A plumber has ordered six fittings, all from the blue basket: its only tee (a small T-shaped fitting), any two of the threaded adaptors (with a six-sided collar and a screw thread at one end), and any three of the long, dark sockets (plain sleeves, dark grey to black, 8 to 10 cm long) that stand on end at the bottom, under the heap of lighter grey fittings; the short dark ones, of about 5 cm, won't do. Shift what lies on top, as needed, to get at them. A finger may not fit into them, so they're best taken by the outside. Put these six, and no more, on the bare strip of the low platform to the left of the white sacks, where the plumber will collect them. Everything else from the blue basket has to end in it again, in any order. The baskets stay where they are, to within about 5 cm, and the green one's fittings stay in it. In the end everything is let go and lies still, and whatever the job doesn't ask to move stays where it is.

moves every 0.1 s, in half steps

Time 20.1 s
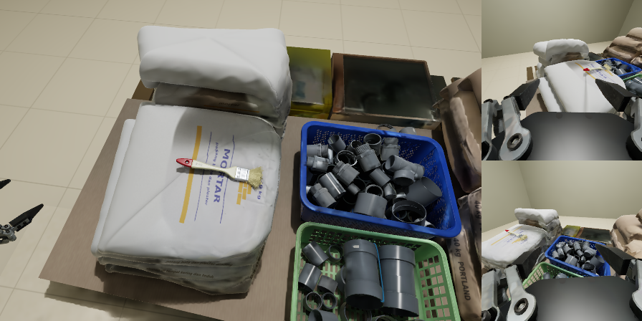C557 R613631281474528592596503527102e590649145 L396633318548529582586503449102e381640171

R499500503e503498501
R498504511498496501500e515496507
R497508527497492503500e531490516
R497514539497490503500e545484524
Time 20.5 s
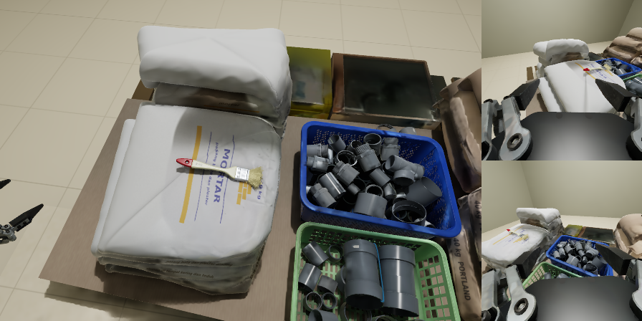C557 R613632285470529591595504530102e595647148 L396633318548529582586503449102e381640171

R493518551495488504500e556480533
R488526562493484505500e567474544
R485534571491482505500e575466556
R482544581487482505500e579460567
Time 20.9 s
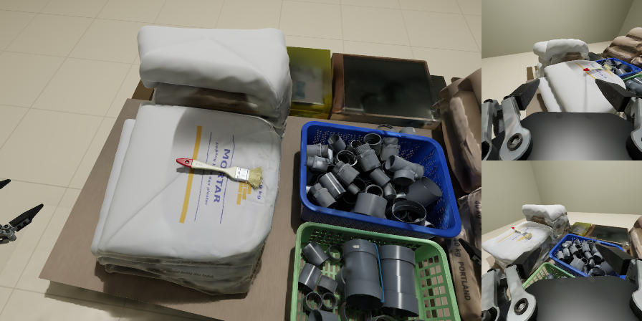C557 R610637298459532585591508541102e608642158 L396633318548529582586503449102e381640171

R476554587482480504500e582454579
R469564590482480502500e581450590
R467574591478480499500e575446601
R462584590475480496500e569440613
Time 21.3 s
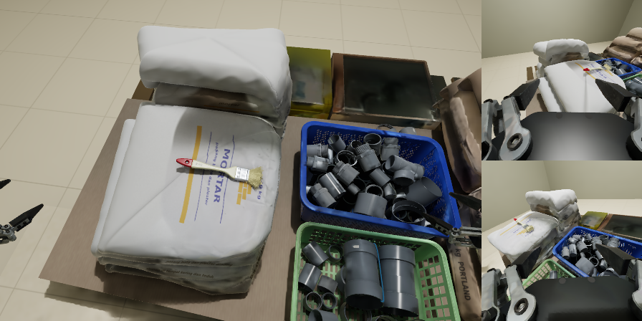C557 R604648315448542574585514551102e623633174 L396633318548529582586503449102e381640171

R462590588476480492500e559436623
R461600582475482490500e547434630
R464606577474484486500e534432636
R469612568472484480500e519432642
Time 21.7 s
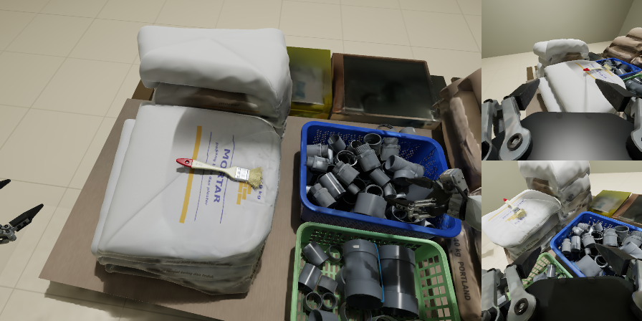C557 R595670334443560555578518560102e633617205 L396633318548529582586503449102e381640171

R476608564474484475500e505432645
R489600557477486472500e491430639
R496592553478486470500e477436636
R507586549481486466500e465440632
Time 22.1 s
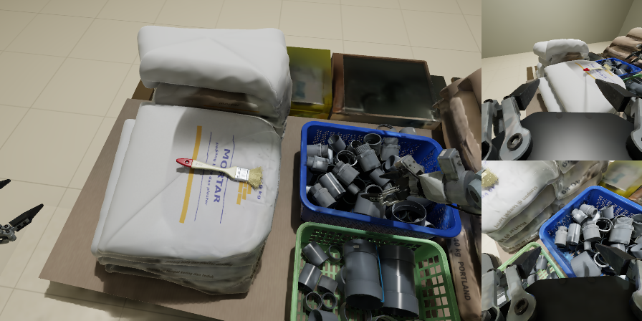C557 R591688345450577540574514566102e632605230 L396633318548529582586503449102e381640171

R512574551486486467500e453444623
R519562546488488466500e447450613
R523548547492488465500e440456600
R523534547494488466500e438462588
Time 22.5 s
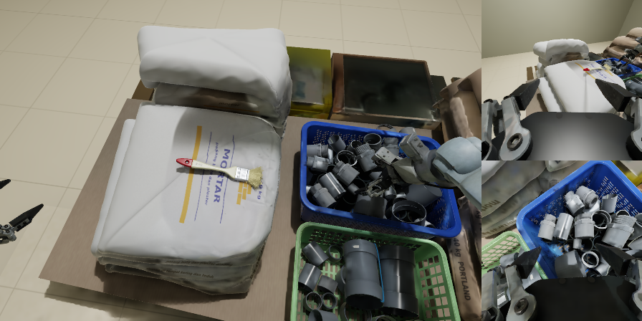C557 R593701356470591527568501573102e620594256 L396633318548529582586503449102e381640171

R523522547497490469500e439468577
R520514544499490473500e443472565
R520506537498492477500e449478552
R515500535500494481500e457484541
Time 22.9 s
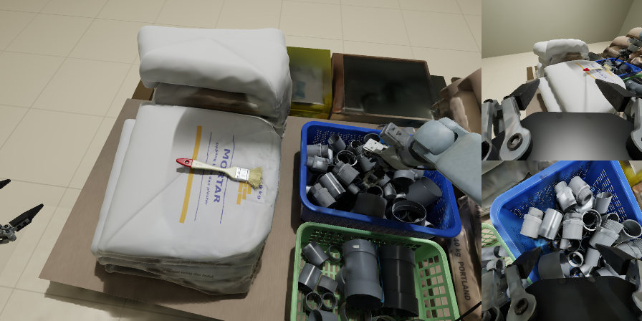C557 R596704365485596525562490578102e609588269 L396633318548529582586503449102e381640171

R511500526501496485500e470488528
R505500513501496491500e482494515
R504500505e493496505
R503498503
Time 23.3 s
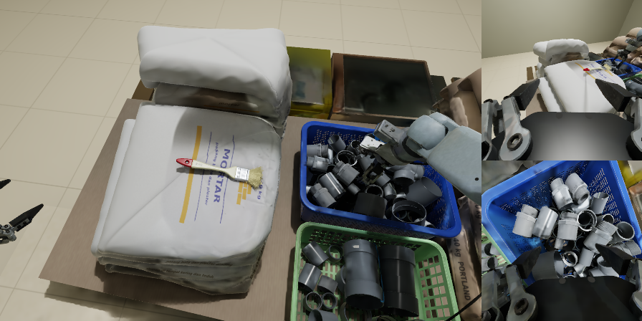C557 R597704367490596525560486579102e605587272 L396633318548529582586503449102e381640171

hold
hold
hold
R493526511500514500474
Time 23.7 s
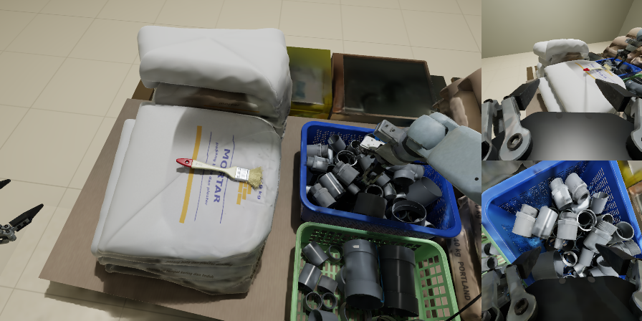C557 R597704367490596525559486579102e605587272 L396633318548529582586503449102e381640171

R488554521502528499474
R488554513500522500481
R490552508498512501494
R493550515500508500500
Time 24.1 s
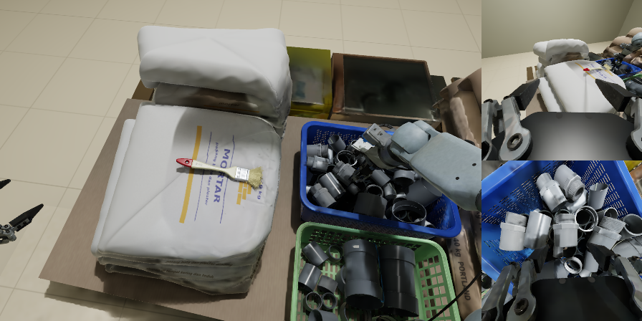C557 R595714372494596527571485569077e603593277 L396633318548529582586503449102e381640171

R495544510e480520526
R498536507e478514523
R505530509
R502530506
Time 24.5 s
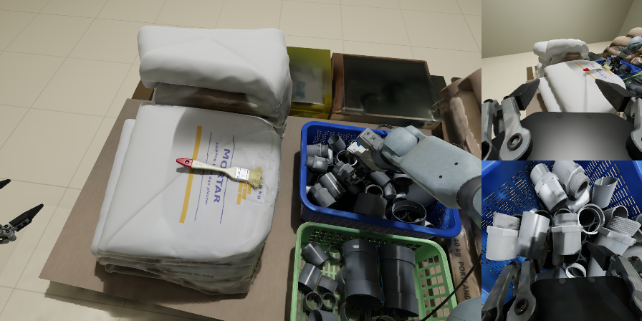C557 R594721373494596527572485568077e600597281 L396633318548529582586503449102e381640171

R499526504
R498520505
R499512504
R499510503
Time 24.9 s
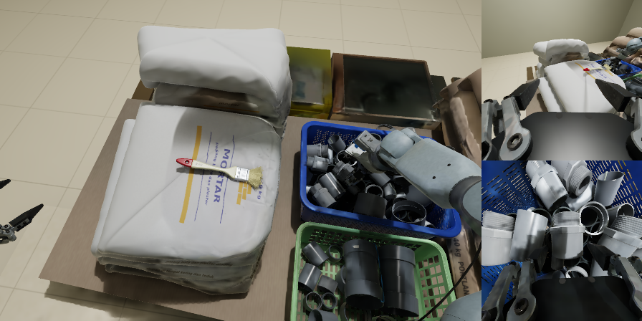C557 R595725374495596527572485568077e599600283 L396633318548529582586503449102e381640171

R499510503
R497512503
R497512503e489504510
R497512503e487502511
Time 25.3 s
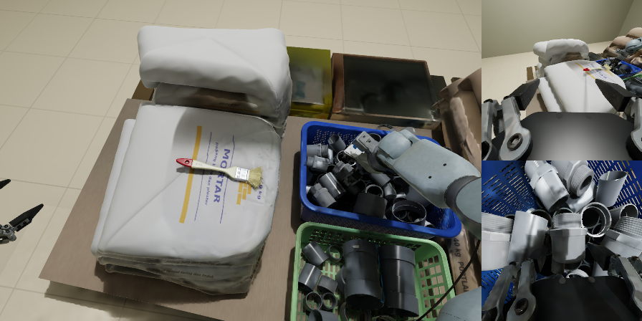C557 R594726375494596527572485568077e598601284 L396633318548529582586503449102e381640171

R503508501
R504504501500502500460
R500504500500502500460
R500504500500500500460
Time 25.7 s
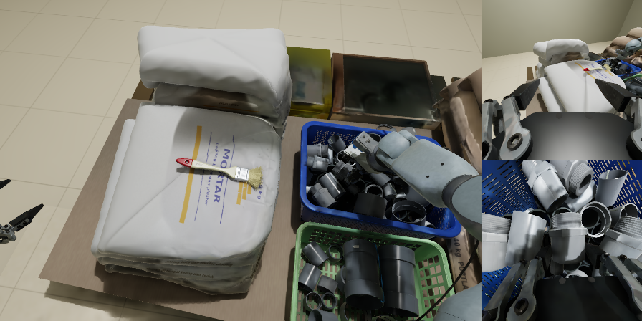C557 R594727375494596527572485568060e597601285 L396633318548529582586503449102e381640171

R501504497500500500460
R501504497500500500460
R499504498500500500460
R499504498
R499504498
R499504498
R501502497
R501502497
R499502498
R499502498
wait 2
R501456497
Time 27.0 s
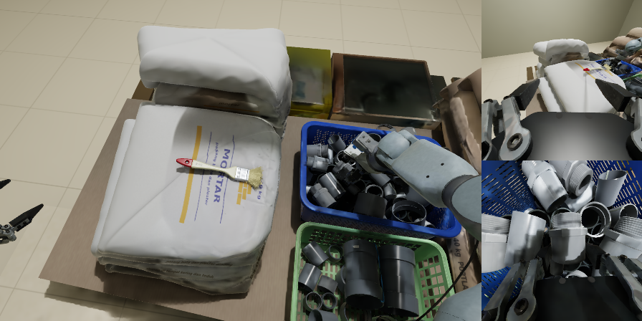C557 R594727376495596528572485567061e597601285 L396633318548529582586503449102e381640171

R499410498
R498374507
R495370508
R472386493506496506490
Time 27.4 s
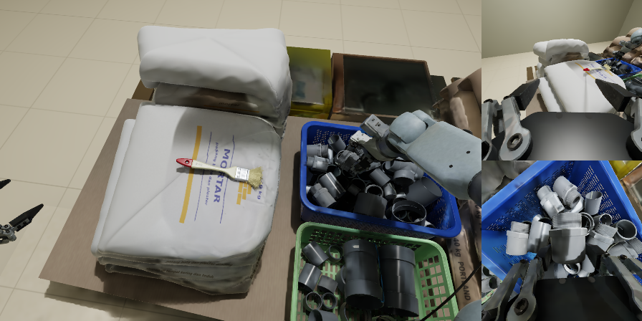C557 R592705374494596527572486568061e599587278 L396633318548529582586503449102e381640171

R450396484513492512490
R430408472514488516490e518430438
R419412470515488518490e516436439
R420414467514488516490
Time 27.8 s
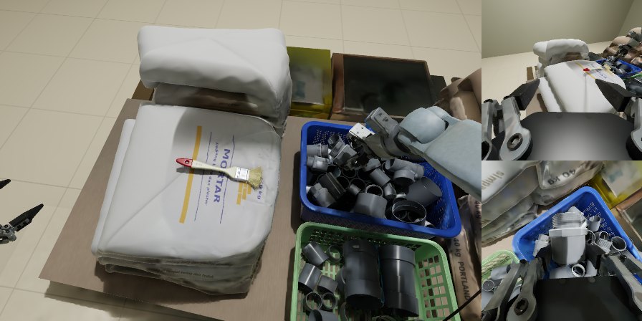C557 R579688368481592535568487572061e603575266 L396633318548529582586503449102e381640171

R422416466515488518490
R418414468517486517490
R418414468517486517490
R416414467519486517490
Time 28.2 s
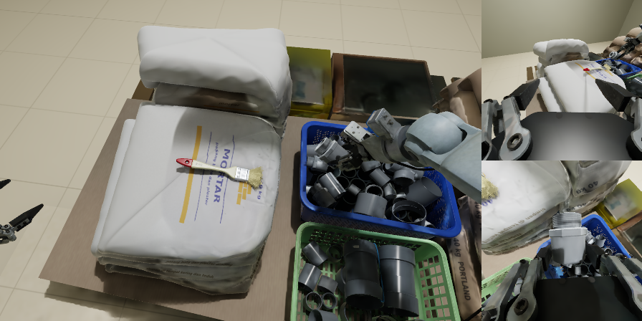C557 R564673361466584542563487576061e609570253 L396633318548529582586503449102e381640171

R418414468519486519490
R416416467519484519490
R418416468519484517490
R418414466519484517490
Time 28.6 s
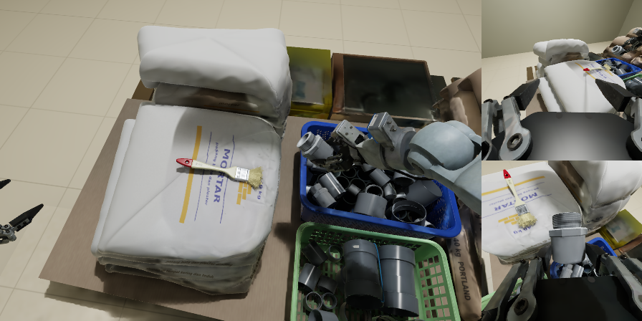C557 R547658354451573548556484581061e614569243 L396633318548529582586503449102e381640171

R420414467521484518490
R419414465521484518490
R419416465521482516490
R419414465521482516490
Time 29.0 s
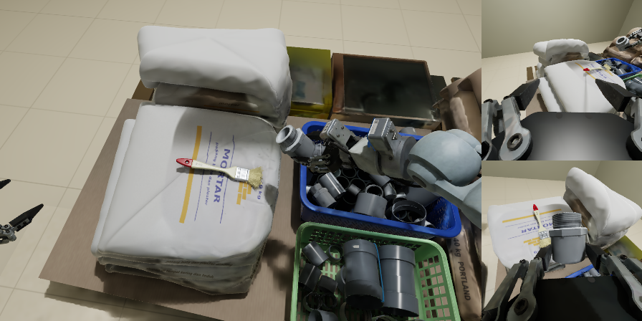C557 R533644348439561550550480585061e618571235 L396633318548529582586503449102e381640171

R421416465521482516490
R419416465523482517490
R419416465523484517490
R454448478512490509490
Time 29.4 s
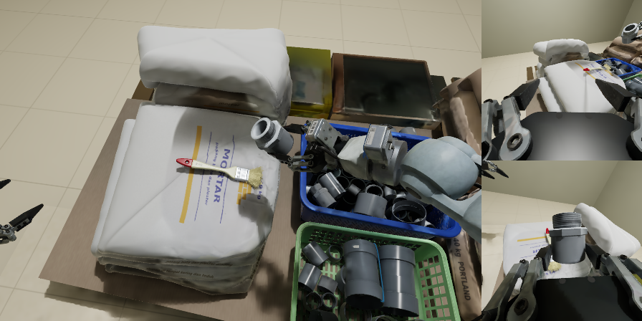C557 R517629340426544550541472587061e620573232 L396633318548529582586503449102e381640171

R485478493
R501492502
R501492502
R501492502
R501492502
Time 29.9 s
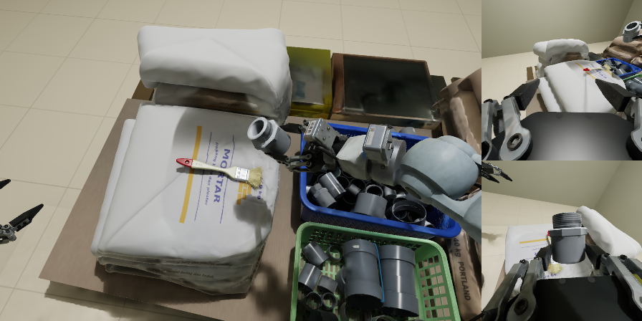C557 R516627339425544549541472587061e620572232 L396633318548529582586503449102e381640171

R501494502
hold
hold
L505498502502502499500e497500503
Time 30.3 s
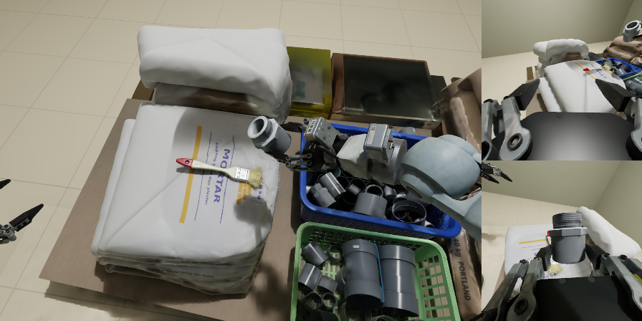C557 R516627340425544550541472587061e620572232 L396633318548529582586503449102e381640171

L522494513503508497500e486504516
L546488526505516492500e472506534
L568480535509524488500e459508551
L585476542510530486500e450508569
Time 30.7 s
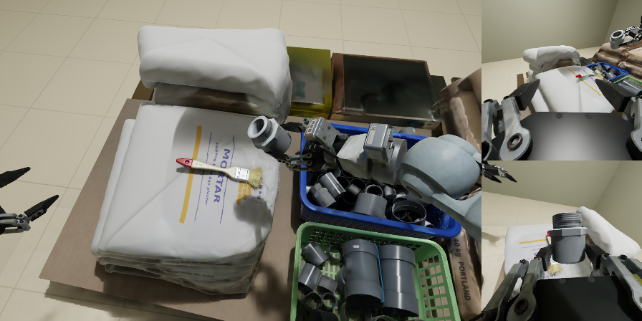C557 R516627340425544550541472587061e620572232 L408629323561522576578500437102e375641180

L603470544509536484500e444506586
L619464542509540484500e441500602
L631460538509544484500e441490615
L639458531509546484500e445478626
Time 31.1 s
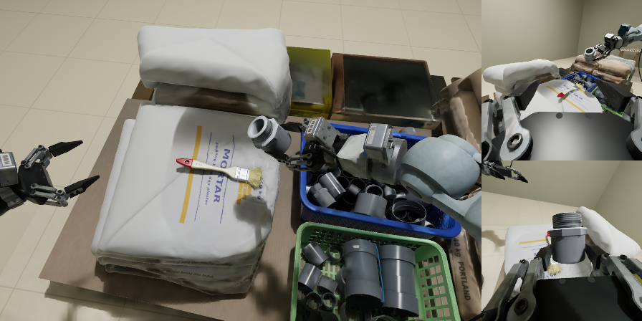C557 R516627340425544550541472587061e620572232 L434620330583508555555498417102e363639202

L642458523505546485500e453466636
L643462514502546489500e462452641
L641468509502544493500e473434644
L637476504499542498500e487418641
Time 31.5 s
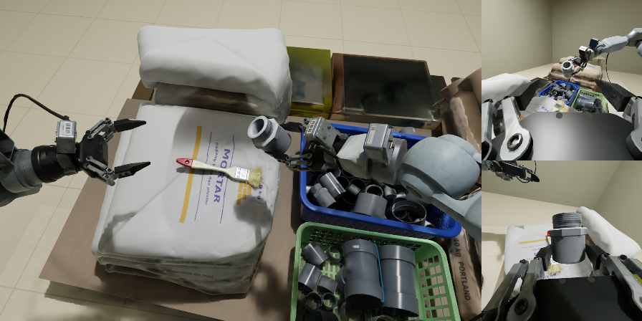C557 R516627340425544550541472587061e620572232 L461612332596500529528497404102e356630227

L629484498497538503500e501404633
L618492498498532507500e516392622
L608504499498526511500e530384608
L593512505498520518500e543374589
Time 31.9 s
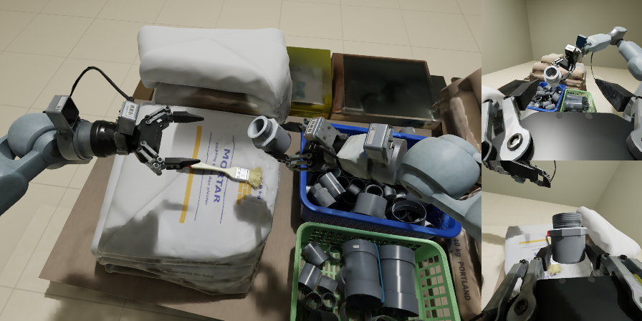C557 R516627340425544550541472587061e620572232 L487609330600504504504496400102e359608254

L578514510500514519500e554372574
L563518516500508519500e562376554
L547522519503504520500e567380538
L534522524506500521500e570390524
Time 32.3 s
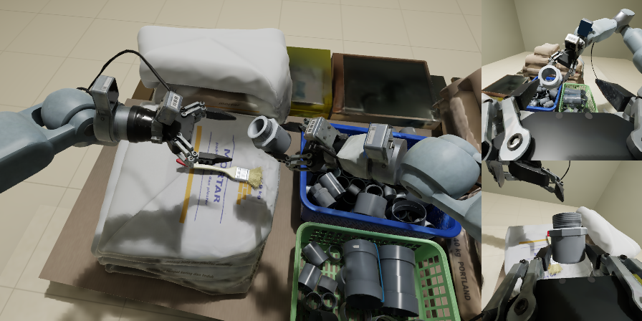C557 R516627340425544550541472587061e620572232 L502613332599516496496496400102e371582266

L523518530506498521500e569402514
L513512531507496519500e565414504
L505506530508494516500e558428496
L499504526509494514500e546444492
